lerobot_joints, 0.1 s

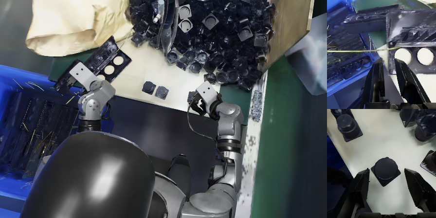R joints -29 -20 8 23 -9 22 52, 324 -108 26, 39 59 -71, 82 -58 -2, 56. L joints -20 8 15 -8 -55 40 83, 274 264 54, 28 57 -77, 89 -46 -2, 19. Camera 92 -47 757, 22 6 -97, 24 -97 -1
{"right_j1.pos": -28.9, "right_j2.pos": -20.5, "right_j3.pos": 8.3, "right_j4.pos": 23.4, "right_j5.pos": -8.5, "right_j6.pos": 22.1, "right_j7.pos": 52.5, "right_grip.pos": 70, "left_j1.pos": -20.3, "left_j2.pos": 7.6, "left_j3.pos": 14.7, "left_j4.pos": -7.7, "left_j5.pos": -55.4, "left_j6.pos": 39.7, "left_j7.pos": 83.1, "left_grip.pos": 24}

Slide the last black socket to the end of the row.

{"right_j1.pos": -30.2, "right_j2.pos": -19.2, "right_j3.pos": 9.4, "right_j4.pos": 27.2, "right_j5.pos": -9.4, "right_j6.pos": 19.6, "right_j7.pos": 51.0, "right_grip.pos": 67, "left_j1.pos": -20.3, "left_j2.pos": 7.6, "left_j3.pos": 14.7, "left_j4.pos": -7.7, "left_j5.pos": -55.4, "left_j6.pos": 39.7, "left_j7.pos": 83.1, "left_grip.pos": 23}
